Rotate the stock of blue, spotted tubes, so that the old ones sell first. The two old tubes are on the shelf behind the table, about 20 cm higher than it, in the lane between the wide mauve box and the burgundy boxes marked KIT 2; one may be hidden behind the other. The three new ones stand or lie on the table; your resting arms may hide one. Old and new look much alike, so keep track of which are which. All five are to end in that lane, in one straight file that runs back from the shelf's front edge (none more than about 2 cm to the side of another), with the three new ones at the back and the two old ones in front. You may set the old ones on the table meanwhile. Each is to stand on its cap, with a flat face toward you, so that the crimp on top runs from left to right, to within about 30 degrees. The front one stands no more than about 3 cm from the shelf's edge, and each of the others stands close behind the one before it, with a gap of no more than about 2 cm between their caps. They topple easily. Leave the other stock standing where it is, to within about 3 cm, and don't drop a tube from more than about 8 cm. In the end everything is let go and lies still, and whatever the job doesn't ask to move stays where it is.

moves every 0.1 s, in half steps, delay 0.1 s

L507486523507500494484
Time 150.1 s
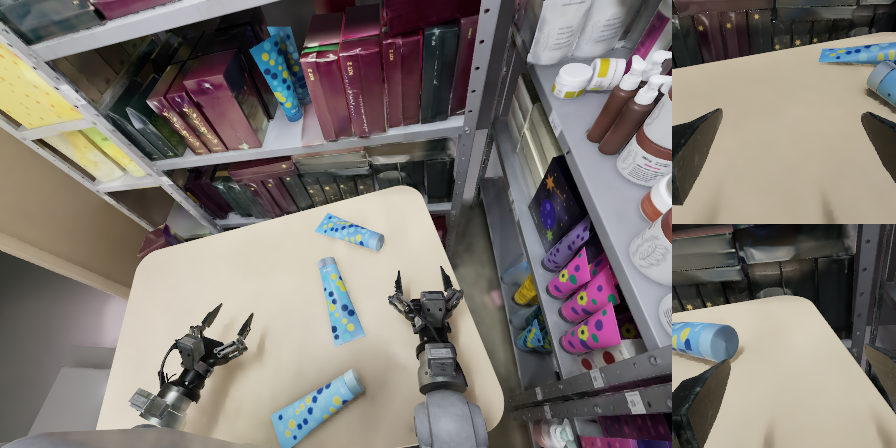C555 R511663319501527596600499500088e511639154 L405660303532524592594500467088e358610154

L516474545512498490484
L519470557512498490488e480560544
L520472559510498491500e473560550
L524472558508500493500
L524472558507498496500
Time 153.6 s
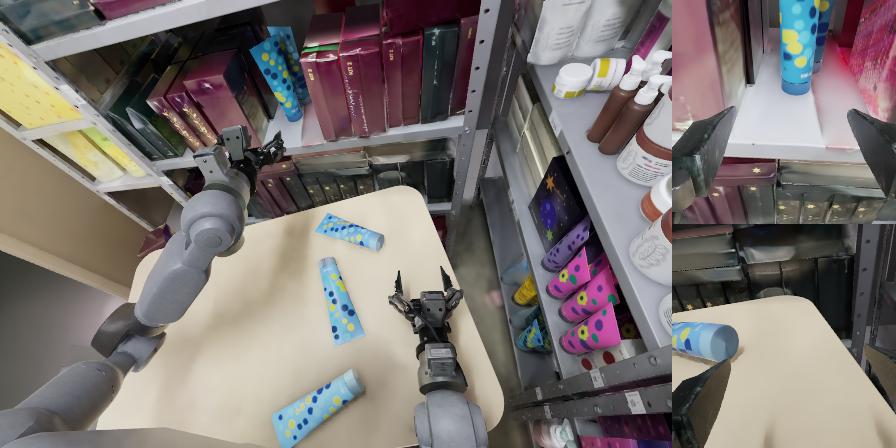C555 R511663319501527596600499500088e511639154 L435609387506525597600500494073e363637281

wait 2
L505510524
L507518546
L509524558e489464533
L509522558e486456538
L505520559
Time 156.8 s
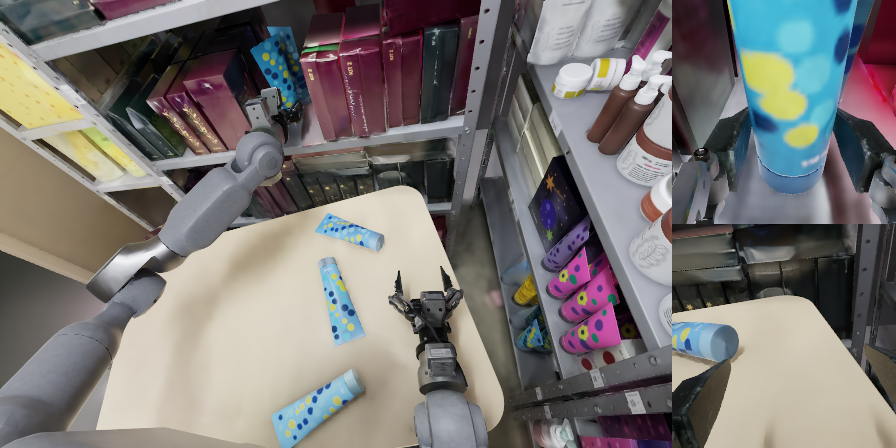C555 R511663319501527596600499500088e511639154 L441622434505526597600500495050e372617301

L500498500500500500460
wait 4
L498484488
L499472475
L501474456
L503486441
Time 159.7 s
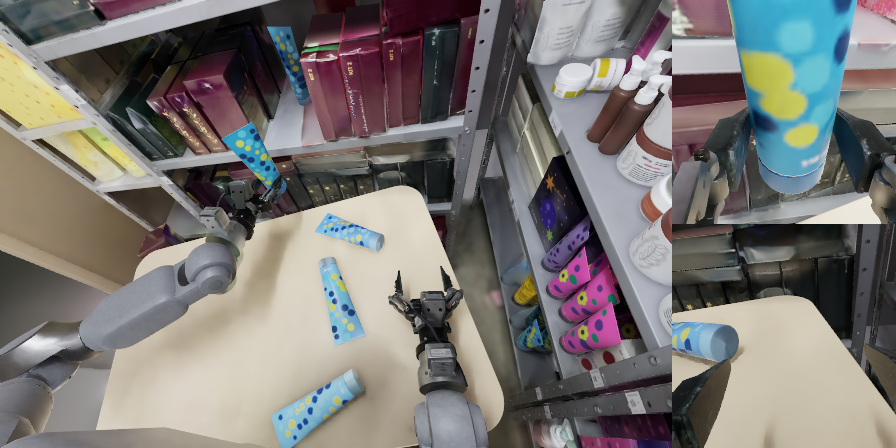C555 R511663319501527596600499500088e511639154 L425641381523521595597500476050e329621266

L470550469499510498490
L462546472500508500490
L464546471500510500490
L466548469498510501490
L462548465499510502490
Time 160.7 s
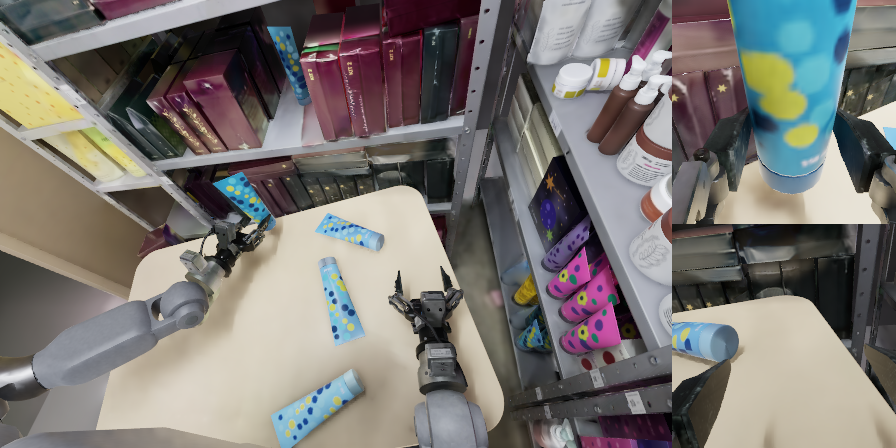C555 R511663319501527596600499500088e511639154 L411661367540523589591500459050e315609251

L485516486
L492516488499506502490
L497514489497508503490
L491514492499508502490
L494514493498506501490
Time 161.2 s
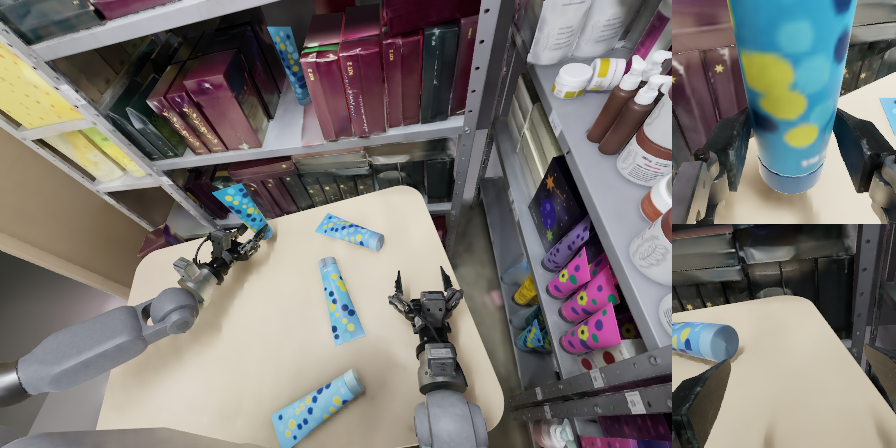C555 R511663319501527596600499500088e511639154 L409664364545525586588501453050e312605248

L494514493499506502490
L496512493499506502490
L494512493499506502490
L494506495
L498502499
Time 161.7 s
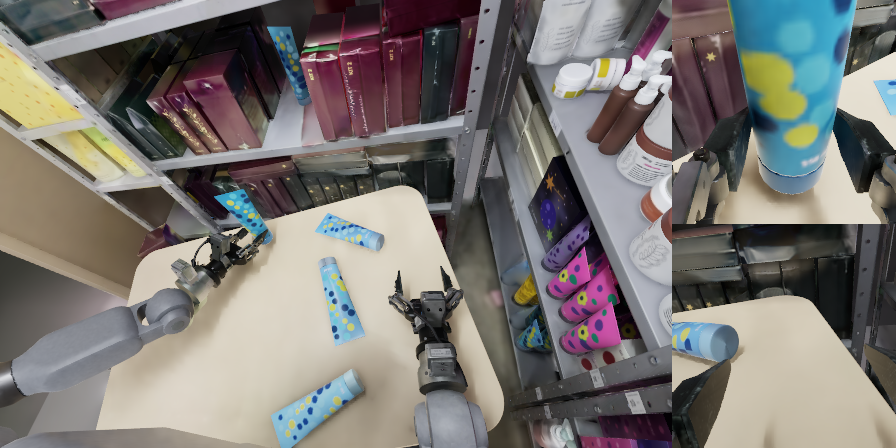C555 R511663319501527596600499500088e511639154 L408668362548528583586502449050e311603247

Le500508494
hold
hold
hold
hold
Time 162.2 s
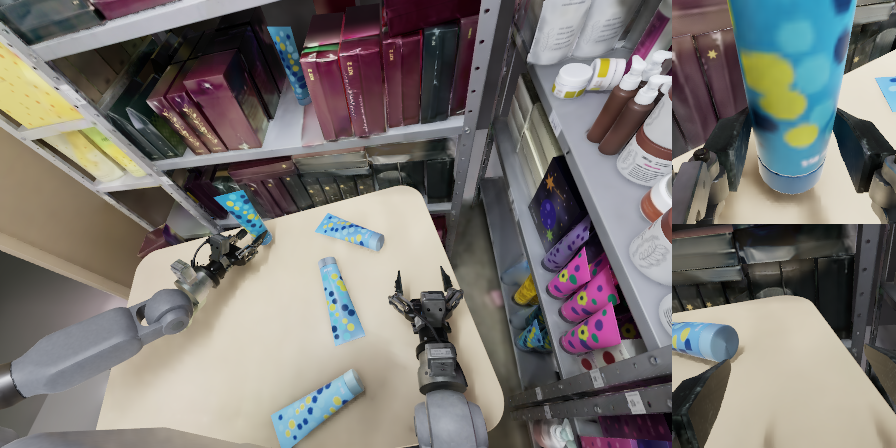C555 R511663319501527596600499500088e511639154 L408668362548528583586502449050e311604247

L500510500
L500518500
L498524499
L499520498
L499518498
L500516500
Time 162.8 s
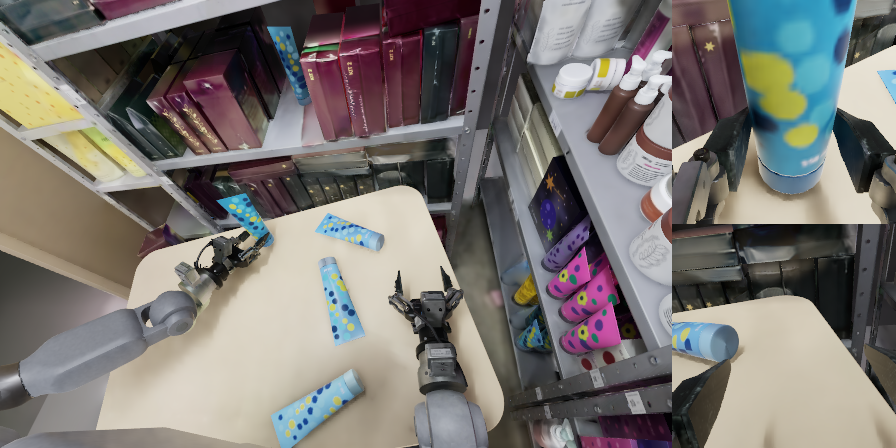C555 R511663319501527596600499500088e511639154 L408671362548527583586502449050e312606247

L499518498
L499518498
L499512498
L499506498
L498506499
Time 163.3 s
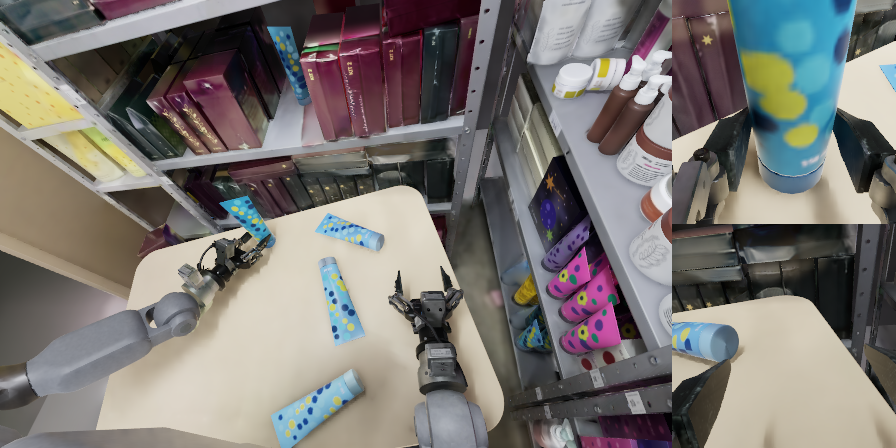C555 R511663319501527596600499500088e511639154 L408673362549527583586502449050e313608247

L498506499
L499506498
L499506498
L498506499
L498506499
L498506499
L499504498
L499504498
L499504498
L499504498
L499504498500500500530
L499504498500500500530
L499502498500500500527
L503492503501500498510
L501490504
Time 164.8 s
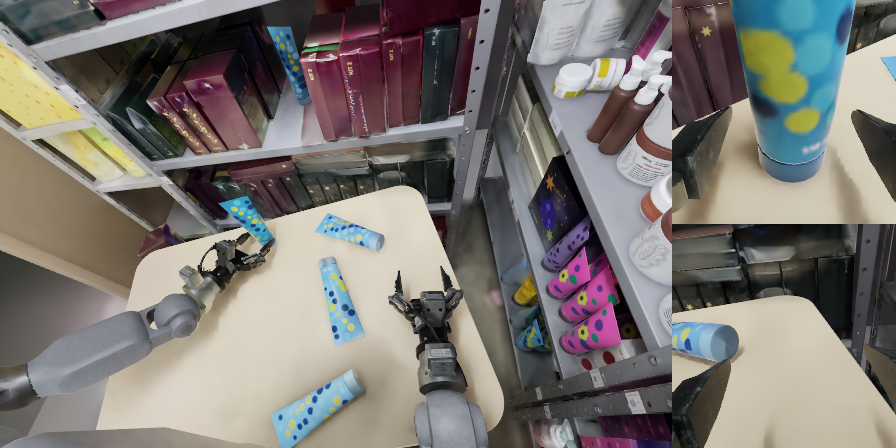C555 R511663319501527596600499500088e511639154 L408675361548528583586502449079e313608247

L503492503
L502494501
L500496500
L487492479
L474488456
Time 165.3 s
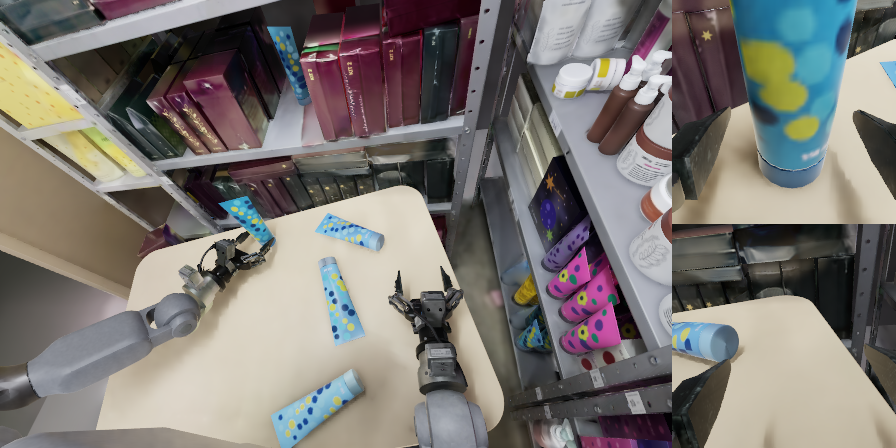C555 R511663319501527596600499500088e511639154 L407673361549526583586501449079e312606246

L468492441
L471494438
L495490449503490503493
L520486463511478507493
L558474464509480503495
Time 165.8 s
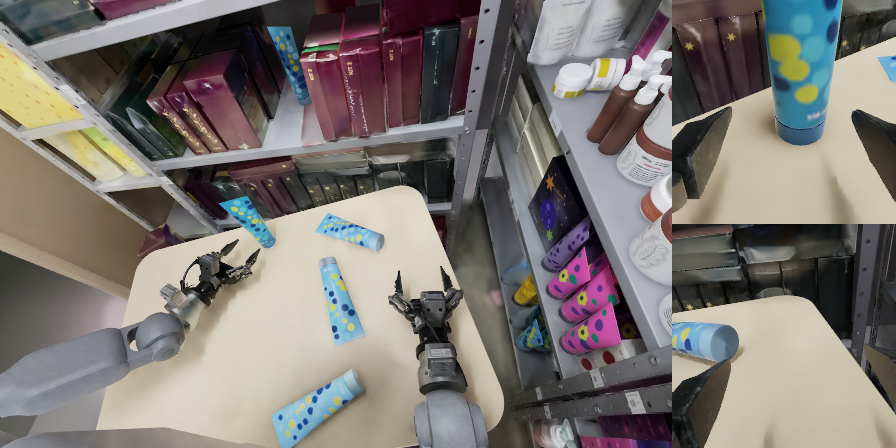C555 R511663319501527596600499500088e511639154 L402669350540524589590507457074e310601242

L566468468506482500500
L578444481506482500500
L590434486504484501500
L590414507506486498500e561600515
L580410524504488499500e571598522
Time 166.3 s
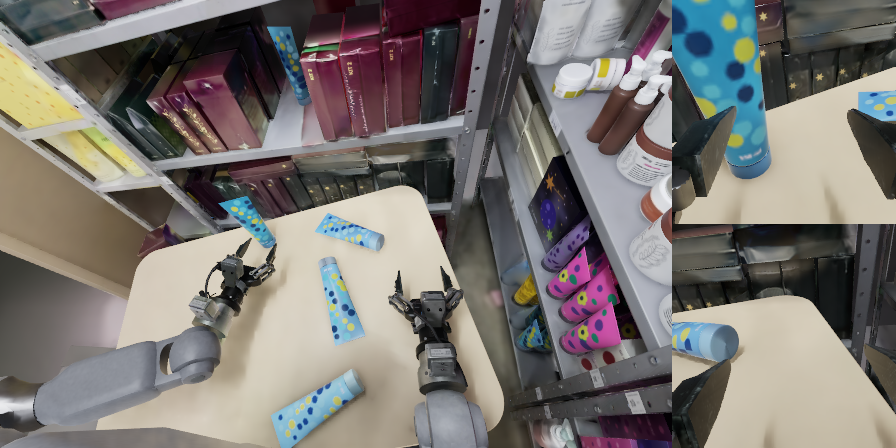C555 R511663319501527596600499500088e511639154 L421656347525520595595512473073e320620247

L563404544503490497500
L556402554503492497500
L543404566503492497500
L538406572501494498500
L523412585499496498500
